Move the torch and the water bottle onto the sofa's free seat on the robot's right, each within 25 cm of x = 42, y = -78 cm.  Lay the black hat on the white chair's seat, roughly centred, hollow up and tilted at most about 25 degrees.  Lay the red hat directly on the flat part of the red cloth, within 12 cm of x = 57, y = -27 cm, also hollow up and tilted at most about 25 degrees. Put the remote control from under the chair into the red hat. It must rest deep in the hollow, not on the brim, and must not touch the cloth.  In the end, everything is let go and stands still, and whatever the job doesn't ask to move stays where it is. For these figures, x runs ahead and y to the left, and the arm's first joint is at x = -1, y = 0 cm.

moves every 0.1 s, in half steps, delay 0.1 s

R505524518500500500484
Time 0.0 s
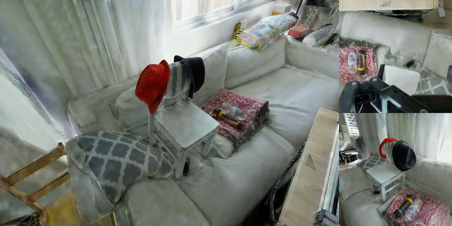C543 R559519332515599499433510427089e661465294

R512546535500500500484
R513552541500500500486
R518560553
R518566561
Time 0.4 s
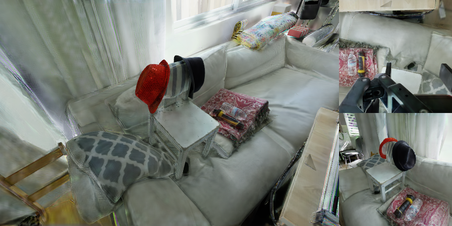C543 R560525335516599498432509427072e661465294

R521572569
R518554555
R520556555504498504500
R520558557504498506500
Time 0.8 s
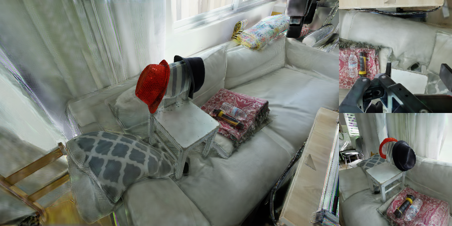C543 R563534342516599497432509427072e661464295

R523568565504498506500
R522552555504498506500
R522554555502498506500
R522558557504498506500
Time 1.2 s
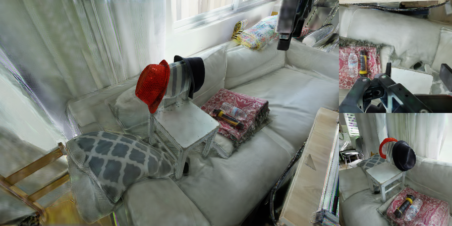C543 R565544349514599497432508427072e661464295

R525568564504498506500
R520554553504498506500
R520556555502498506500
R518560559503498508500
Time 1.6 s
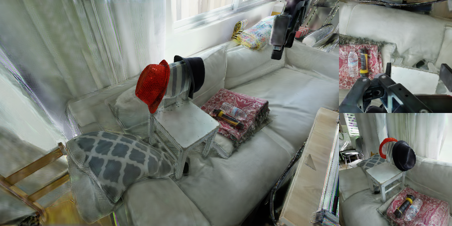C543 R568553356512599497432506427072e661464296

R521568565503498508500
R520556555502498506500
R520558555503498508500
R518560557505498512500
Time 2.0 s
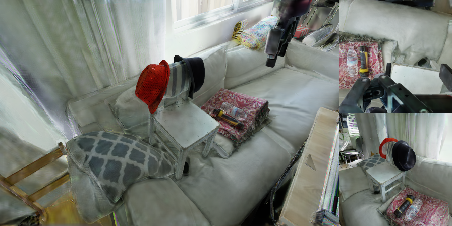C543 R570562363508600497431503427072e659463298

R520570563505498514500
R520556551505498510500
R522558553503498510500
R520560557503498512500
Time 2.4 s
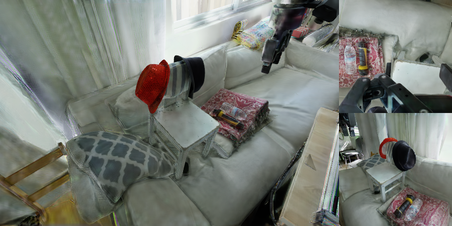C543 R572571370503600497431500428072e658463300

R523568565503498514500
R520556551503498510500
R520558551503498510500
R518562553503498510500
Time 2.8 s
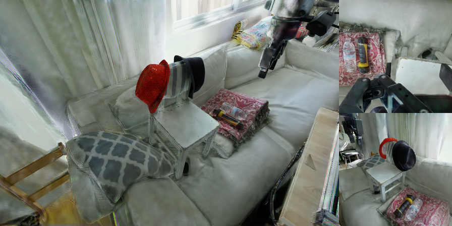C543 R575580377497600498431496427072e655462304

R520570561503498510500
R517556549503500508500
R518558551502500506500
R516562553502500506500
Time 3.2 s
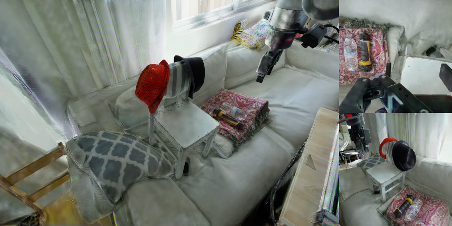C543 R578589384494600499432495427072e650461311

R518570561503500508500
R515558549500500506500
R516560551
R516562557502500504500
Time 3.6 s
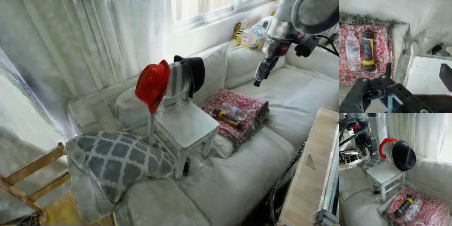C543 R581598391492600500432494427072e644460318

R515568567504502506500
R512554557
R514558561
R515562565
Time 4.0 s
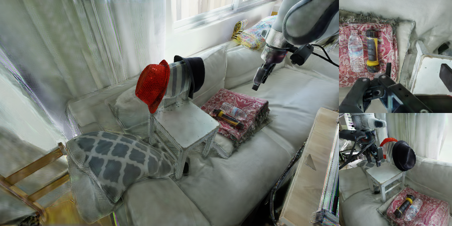C543 R584607397490599501431494427072e637462327

R515570573
R512558563
R515562565504500500500
R515564569
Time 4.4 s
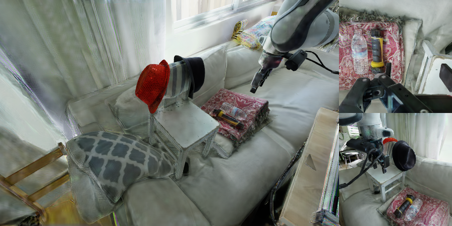C543 R586616404489599501431493428072e630465336

R517572573506500502500
R512558561
R512562561
R511566565504502500500
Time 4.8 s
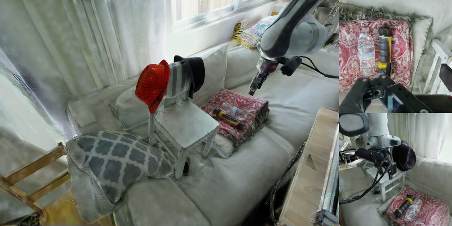C543 R590624411490599502431495428072e624470346

R513572571
R510560559
R510566561506500502500
R510568563506500502500
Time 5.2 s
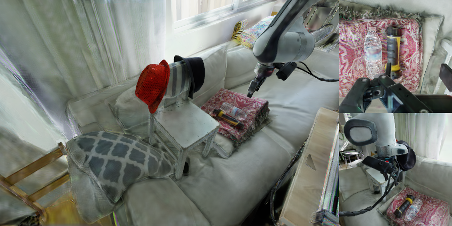C543 R592633418491600503431496428072e620476356

R511576567506502502500
R508562558
R508566560
R508570562
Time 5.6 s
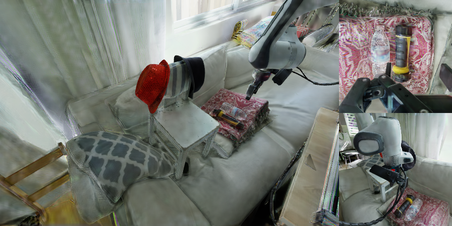C543 R595643425491599504430497428072e619484365

R511578567506500502500
R508564556506500502500
R508570556506500502500
R506576556
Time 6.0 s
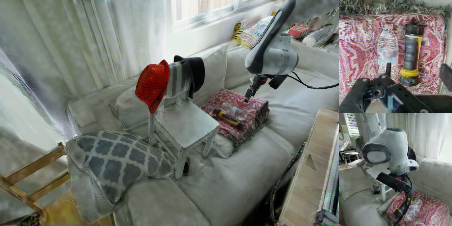C543 R597652431491599505430498429072e619492374

R506584562506502502500
R506568552
R503572550
R501570546
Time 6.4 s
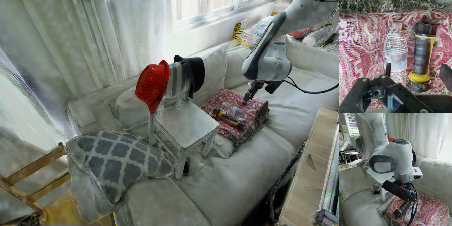C543 R599662436491599506429498429072e619502380

R499568546
R501564544506498502500
R501546536506498502500
R498540530
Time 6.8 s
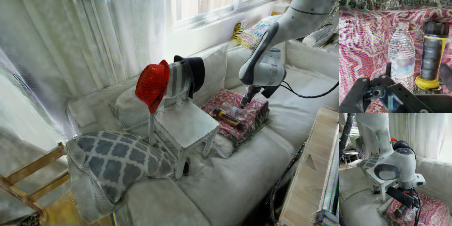C543 R599671440492599507429499430072e618510385

R496532526
R496530524
R498526524
R498526522
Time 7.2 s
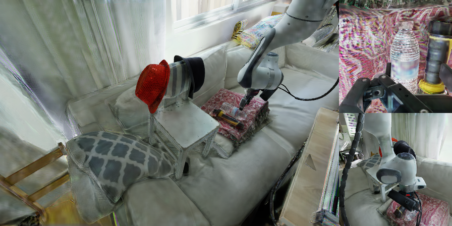C543 R599676442491599507429499430072e618515387

R500524522
R497522520
R497522520
R499516518
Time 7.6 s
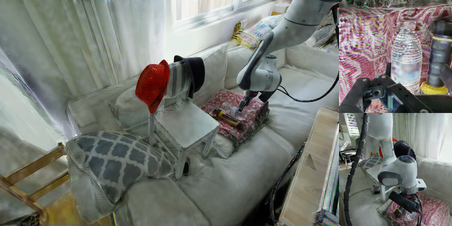C543 R599679442491599507429499430072e618518388

R499510518
R499506516
R499502516
R499500514
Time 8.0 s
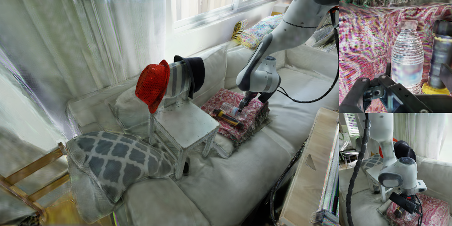C543 R599681443491599507429499430072e618520388

R499500514
R501502510
R501502508
R500502504
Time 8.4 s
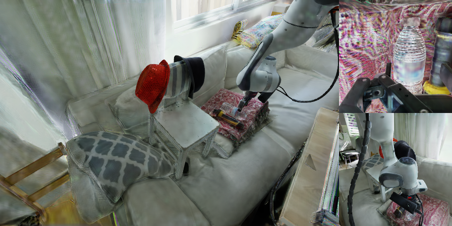C543 R599681444491599509429500429072e619520389

hold
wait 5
R500522502498498496500
R500544504498494496500
R500544504498494496500
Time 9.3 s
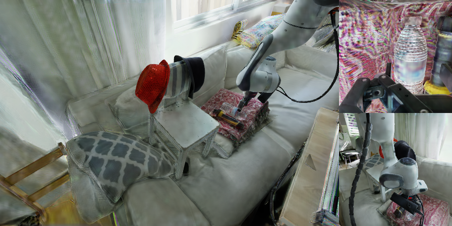C543 R599682445491599509430500429072e619521389

R500552504496496496500
R500550506498498496500
R501546508
R498538506498498496500
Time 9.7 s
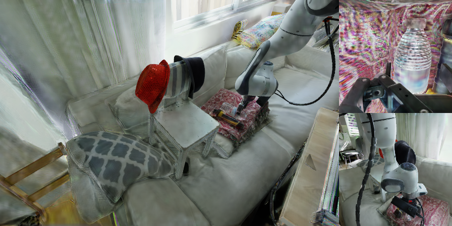C543 R599688445491599508431500428072e619527390

R498532506
R498528506
R498524504
R500524504
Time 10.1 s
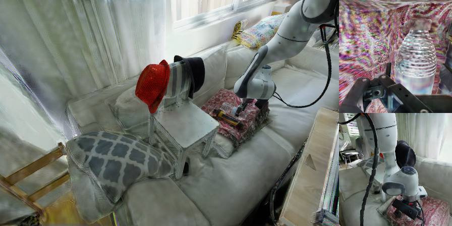C543 R598693446491599508431500427072e618532391

R500522502
R500522502
R500516502
R500512500
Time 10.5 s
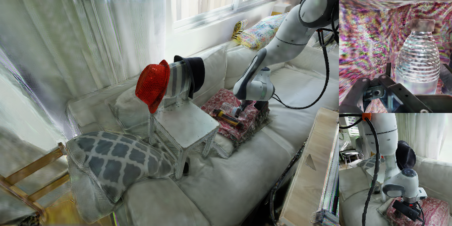C543 R598696446491599508431500427072e618535391

R502506500
hold
hold
R502502500496500496460
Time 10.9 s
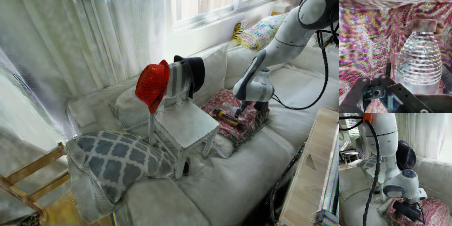C543 R598697446491599508431500427072e618536391

R500502498496500496460
R498502498496500498460
R498500498498502498460
R498500498498502500460
